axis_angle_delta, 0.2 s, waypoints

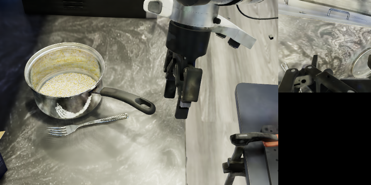R 352 -100 130, 13 41 -90, -20 90 38, 87. Camera 400 428 733, 3 -68 -73, -100 -4 0

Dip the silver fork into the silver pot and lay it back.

position: 1.0 -2.5 -3.9; rotation: -0.05 -0.90 0.43 8.1
